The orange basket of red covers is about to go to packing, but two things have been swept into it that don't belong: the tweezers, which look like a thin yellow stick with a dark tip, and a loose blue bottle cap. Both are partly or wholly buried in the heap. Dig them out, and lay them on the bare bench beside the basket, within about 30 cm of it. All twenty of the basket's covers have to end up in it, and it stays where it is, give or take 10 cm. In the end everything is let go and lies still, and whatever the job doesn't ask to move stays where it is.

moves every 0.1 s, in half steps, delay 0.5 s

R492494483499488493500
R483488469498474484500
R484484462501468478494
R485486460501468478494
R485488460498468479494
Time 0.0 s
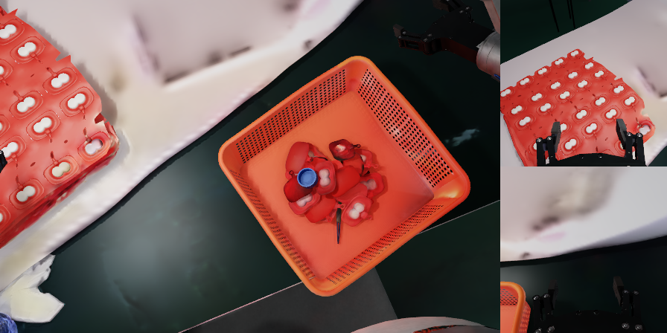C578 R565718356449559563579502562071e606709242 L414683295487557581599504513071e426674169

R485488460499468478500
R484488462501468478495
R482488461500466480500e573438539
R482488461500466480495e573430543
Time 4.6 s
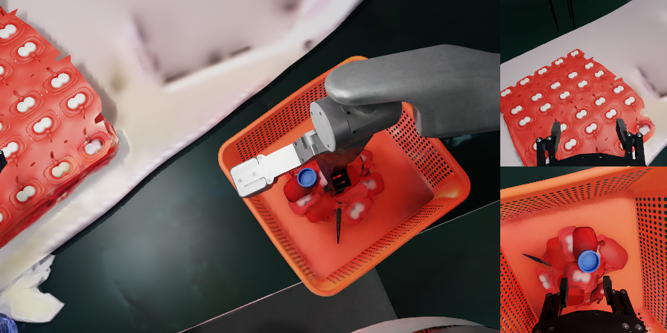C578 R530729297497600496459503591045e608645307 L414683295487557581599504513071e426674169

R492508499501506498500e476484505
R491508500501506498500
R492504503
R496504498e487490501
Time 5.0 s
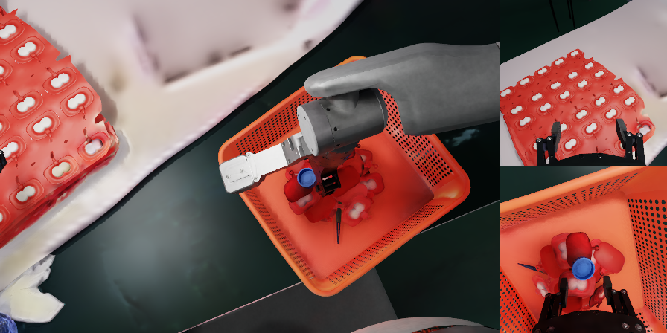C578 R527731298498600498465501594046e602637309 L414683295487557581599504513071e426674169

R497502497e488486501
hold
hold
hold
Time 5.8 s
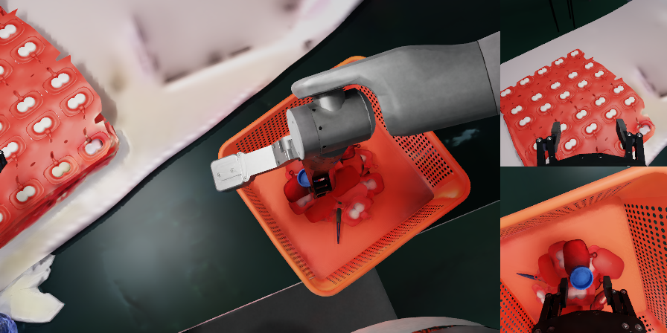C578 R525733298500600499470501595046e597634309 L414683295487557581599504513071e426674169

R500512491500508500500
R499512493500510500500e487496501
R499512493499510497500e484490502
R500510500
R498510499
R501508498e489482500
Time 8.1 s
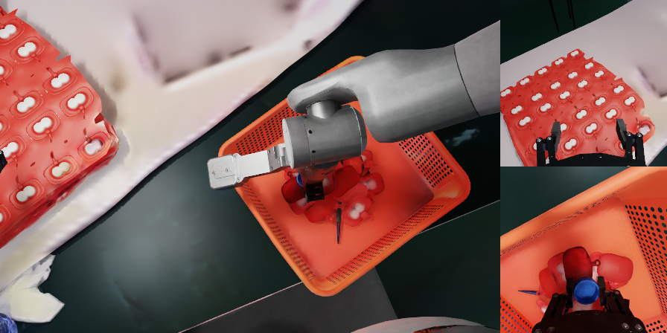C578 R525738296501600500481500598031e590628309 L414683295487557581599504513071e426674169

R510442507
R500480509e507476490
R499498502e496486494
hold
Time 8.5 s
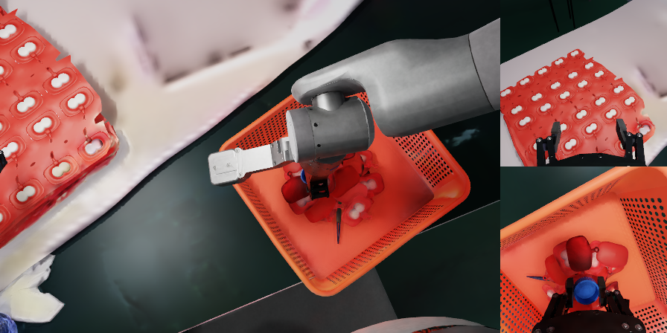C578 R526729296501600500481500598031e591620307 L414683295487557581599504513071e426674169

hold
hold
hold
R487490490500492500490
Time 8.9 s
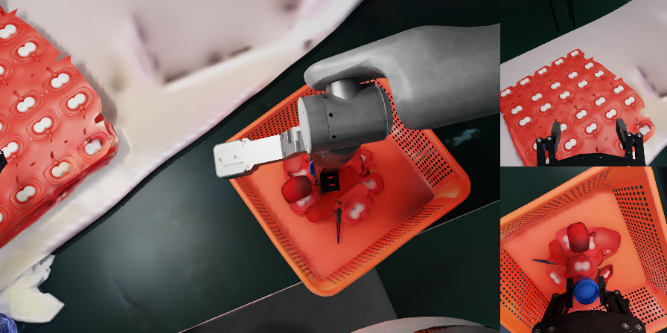C578 R527720297500600501481499598031e595613305 L414683295487557581599504513071e426674169

R474480480500484500490
R455484469502478501490
R443494461502476501490e424464484
R445500460500476500490e420460478
R449498467503476499490
R444500464502476501490
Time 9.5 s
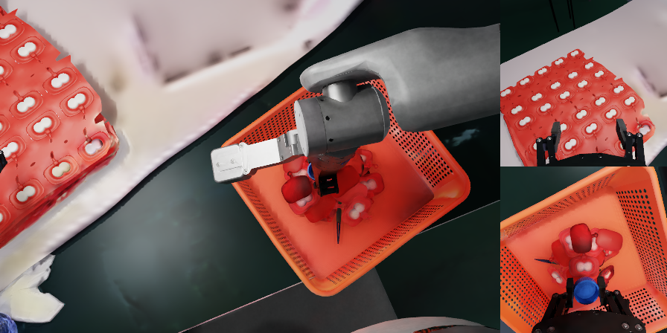C578 R526719295501600500478500597031e592611304 L414683295487557581599504513071e426674169

R444500460500476500490e430484475
R447502457500476500490e429484473
R445498462503476499490
R444498460502478501490
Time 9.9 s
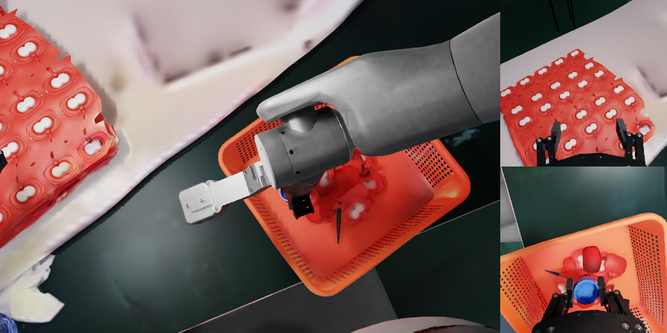C578 R516717287500600500462500593031e579606302 L414683295487557581599504513071e426674169

R448520464502474501490
R454542464500472500490
R474532475498484499490
R492544488499488497490e482548516
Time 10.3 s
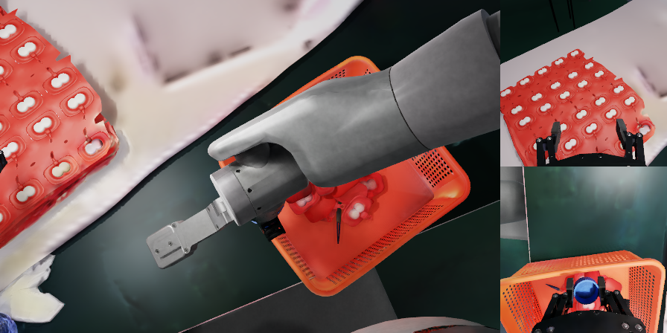C578 R505717279500600500447500585031e566604298 L414683295487557581599504513071e426674169

R498564499500486500490e487564525
R504572486496488498490
R505562493498490499490
R502550496498490499490e495554515
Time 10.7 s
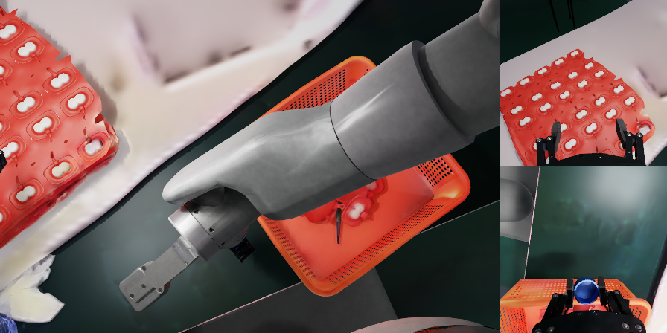C578 R495721272499600501433499575031e555607294 L414683295487557581599504513071e426674169

R501540498499492497490e501554518
R501534492
R500526496497498501490
R501520498
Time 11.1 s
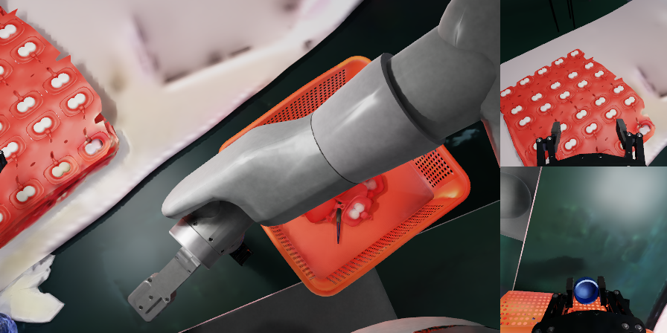C578 R494733272499600501427499568031e552616297 L414683295487557581599504513071e426674169

R500516500e507530510
R500516500500498500490e509534510
R500516496
R501514498
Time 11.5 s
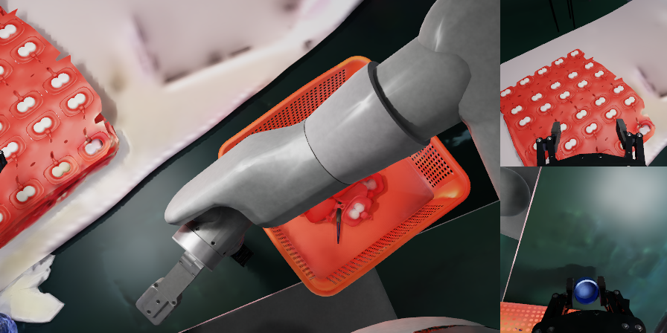C578 R494740271500600500423500564031e551625299 L414683295487557581599504513071e426674169

R500514500
R500510500
R500504500e505518504
Re507516505
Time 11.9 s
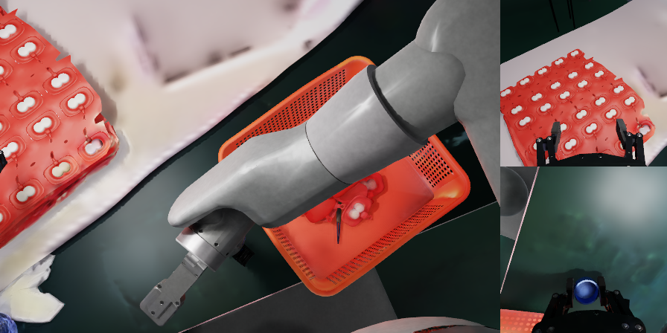C578 R494743271499600501422499563031e551629300 L414683295487557581599504513071e426674169

hold
hold
hold
hold
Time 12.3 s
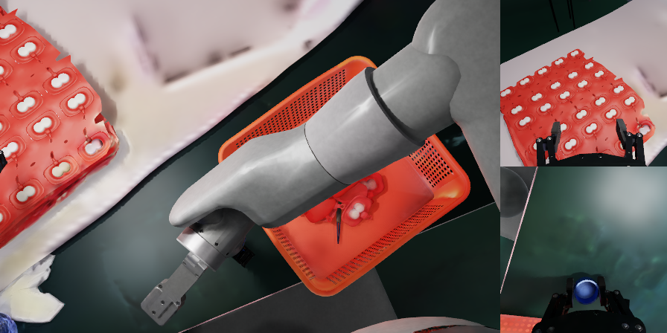C578 R494745271500600501422499563031e551631301 L414683295487557581599504513071e426674169

R500500500500500500514
R500498500500498500514
R500450500500496500512
R498404499500492500500
R495380507504486502500e529422498
R499380508504482502500e534422493
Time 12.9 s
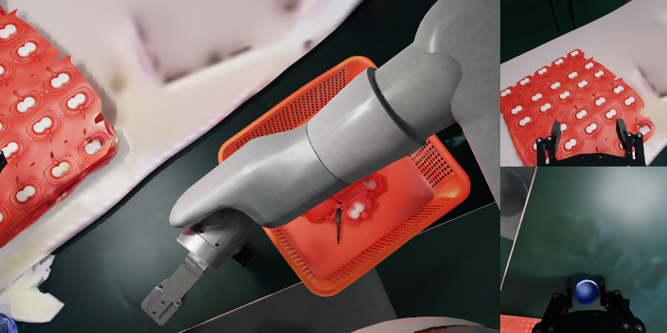C578 R494745271499600500423499563031e552632301 L414683295487557581599504513071e426674169

R526418510501480503494
R551454518504478502494
R564472518503480499500
R567482517502482501492e565478511
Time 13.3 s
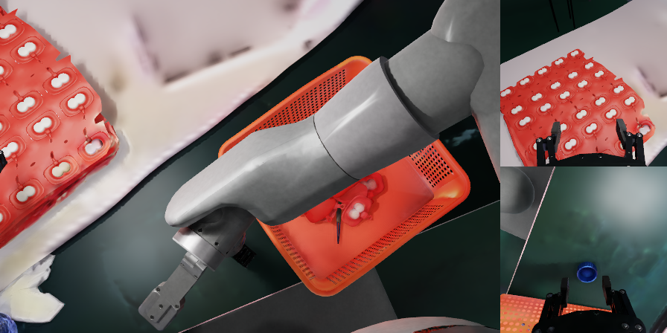C578 R494733270500600499420501560043e555624301 L414683295487557581599504513071e426674169

R571494516500482500493e570490514
R576500512498482499495
R550498511501490498500
R550496511501490498492
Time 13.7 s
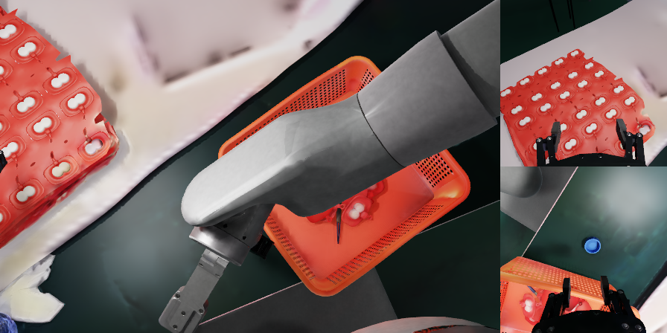C578 R501719272500600500412500547039e564613301 L414683295487557581599504513071e426674169

R562498512500484500493
R575498514500482500500
R551498509500490500500
R546510510501488498494e543506502
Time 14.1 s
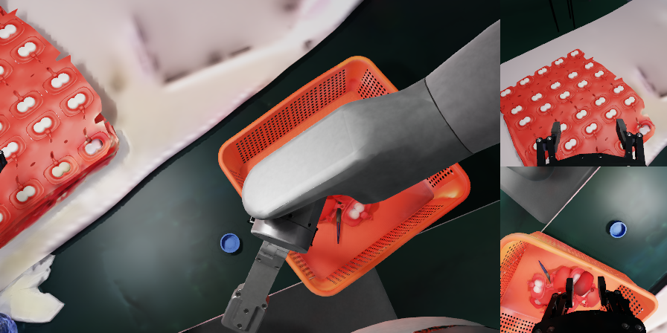C578 R514718274500600500406500535031e577609303 L414683295487557581599504513071e426674169

R556524512503480499494e550516505
R564530504498482499500
R540518498496492498500
R513524499498496499500
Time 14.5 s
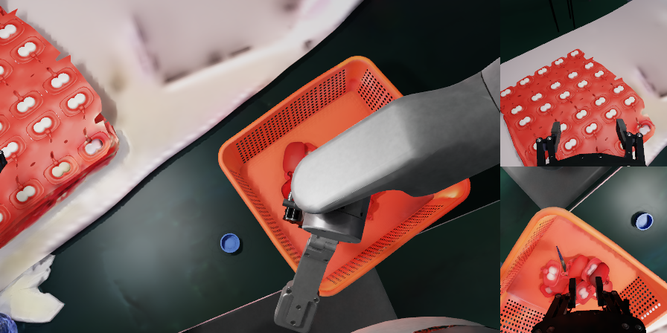C578 R526718276500600500403500525025e588606302 L414683295487557581599504513071e426674169

R502534501500494500500
R505536498e494542519
R503530497501496498500e501544518
R501526494498496499500
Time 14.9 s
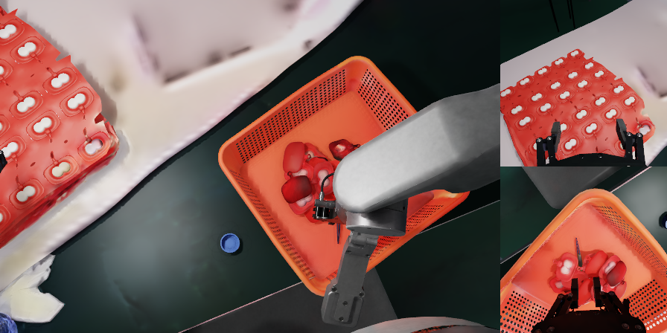C578 R536722279500600500401500513019e596608302 L414683295487557581599504513071e426674169

R502520495
R503516499
R503516499e506526507
R503514499500496500500e508530508
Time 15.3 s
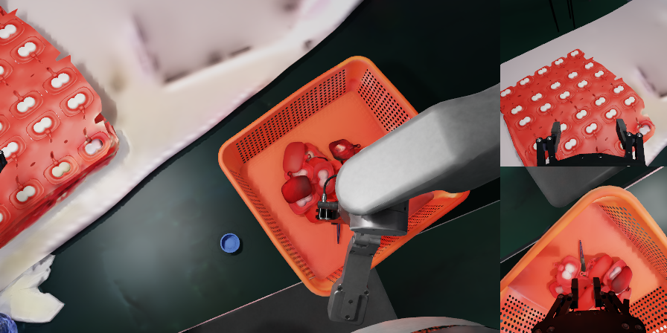C578 R537728279500600501401500510019e596612304 L414683295487557581599504513071e426674169

R502514496
R501512498
R500508500
R501504498
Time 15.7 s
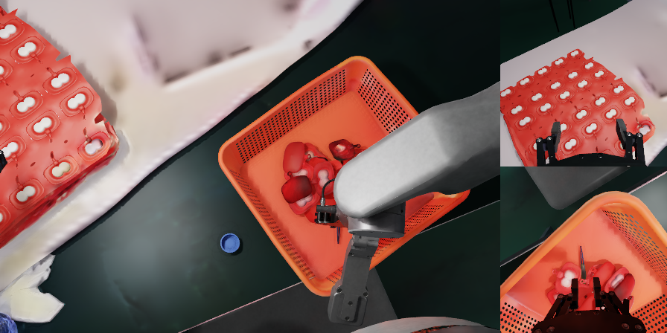C578 R537731279500600501400500508019e595616306 L414683295487557581599504513071e426674169

hold
hold
hold
R501506498
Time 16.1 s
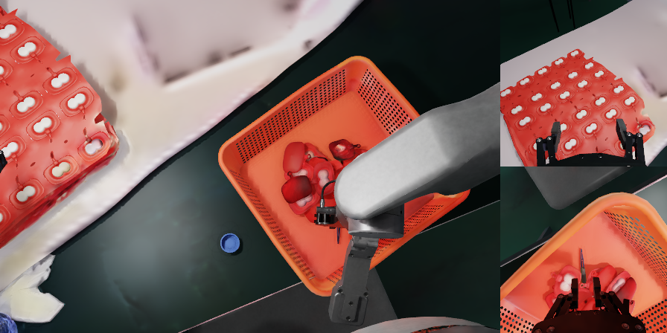C578 R537733279500600500400500507019e596620307 L414683295487557581599504513071e426674169

R503510499501498498500
R503514497
R502514496e507524505
R502514496498498499500e511528505
R502512495
R502512496
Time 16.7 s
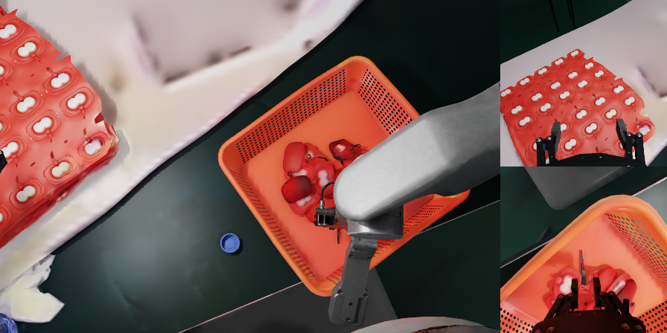C578 R537734278500600500400500507019e595621307 L414683295487557581599504513071e426674169

R502512496
R503514497500498500500
R503514499e507526503
R501514498e509530504
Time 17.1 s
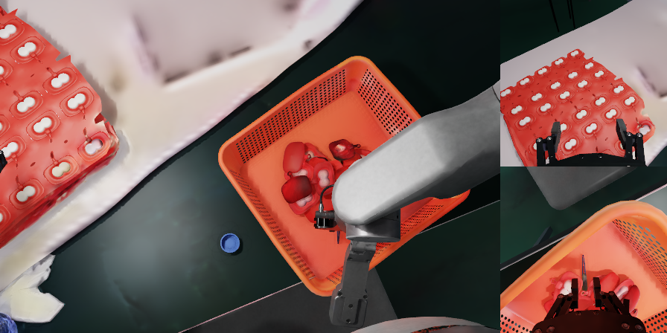C578 R537737278500600500400500506019e595624308 L414683295487557581599504513071e426674169

R501514494
R502512496
R500512500
R502514501
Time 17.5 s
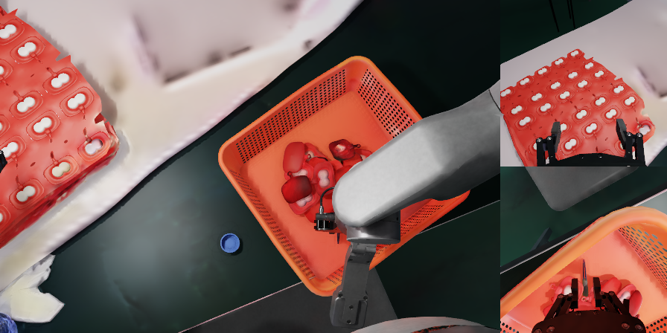C578 R538739278500600500400500505019e595626309 L414683295487557581599504513071e426674169

R502514501e506524501
R503512499e508528501
R502512496
R500514500
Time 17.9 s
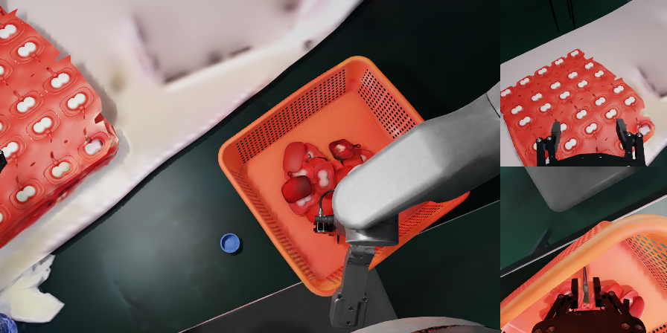C578 R538742277500600500400500505019e596631309 L414683295487557581599504513071e426674169

R499514502
R501514498
R503512499e504522500
R500500500
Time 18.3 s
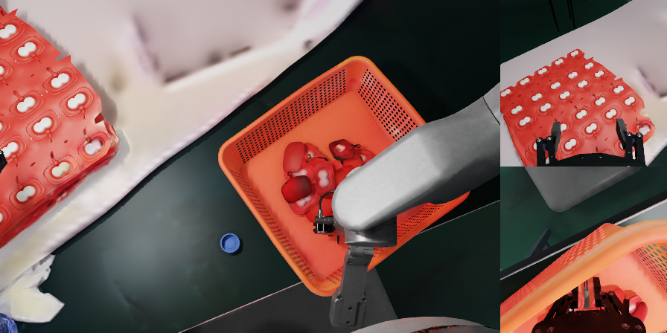C578 R538745277500600500400500504019e596634309 L414683295487557581599504513071e426674169

R500500500
hold
hold
R502500510
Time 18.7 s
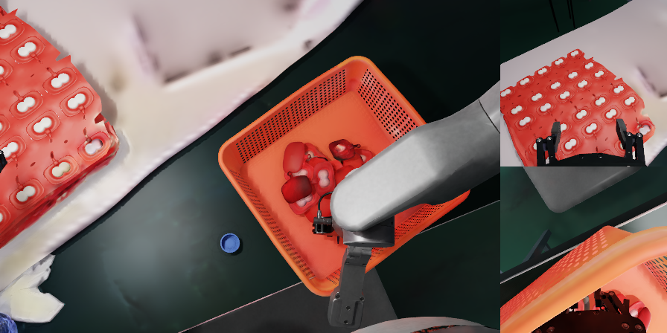C578 R537747277500600500400500505018e596636310 L414683295487557581599504513071e426674169

R501500518
R501498522
R501498518
R503500512
R502500514
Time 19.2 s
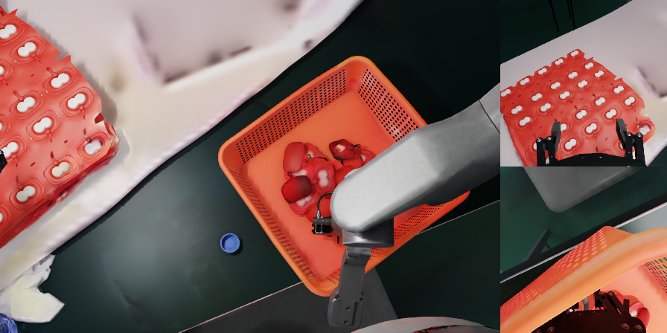C578 R537747277500600500400500504017e597637309 L414683295487557581599504513071e426674169

R503498519
R502500521e516508498
R502500516e514510498
R500500504
